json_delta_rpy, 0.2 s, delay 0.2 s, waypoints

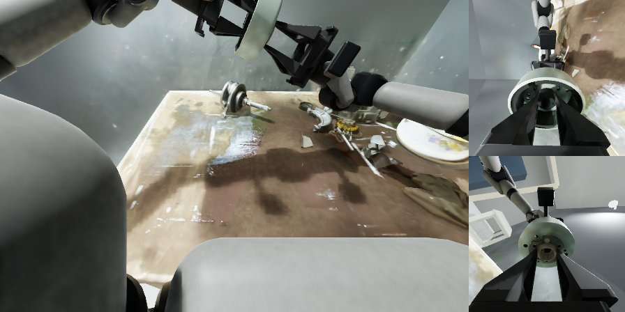R 424 -7 276, 0 90 43, 27 -42 87, 32. L 426 25 291, 2 -90 -43, -27 41 -87, 29. Base. Camera 64 60 338, 70 1 -71, 0 -100 -1

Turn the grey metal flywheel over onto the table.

{"right": {"position": {"x": 0.0, "y": 2.0, "z": 0.0}, "rotation": {"roll": 0.3, "pitch": 0.0, "yaw": 0.1}, "grip": 0.49}, "left": {"position": {"x": -3.2, "y": -0.2, "z": 1.2}, "rotation": {"roll": 0.2, "pitch": -0.5, "yaw": -0.6}, "grip": 0.00}}
